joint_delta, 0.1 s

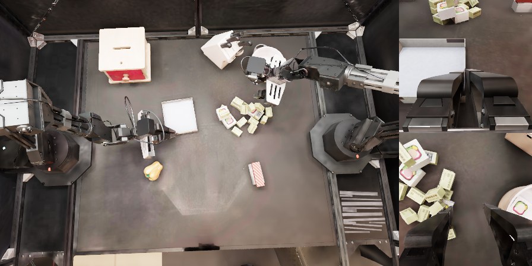R joints -37 -11 45 15 32 -34, 178 -186 85, 11 40 -91, 97 -24 1, 42. L joints 10 14 66 4 -53 1, 54 95 27, 10 -90 -43, -99 -11 1, 1. Camera -146 15 917, 22 -1 -98, -4 -100 0

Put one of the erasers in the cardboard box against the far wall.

R566488540438413685499 L500500500500500500499
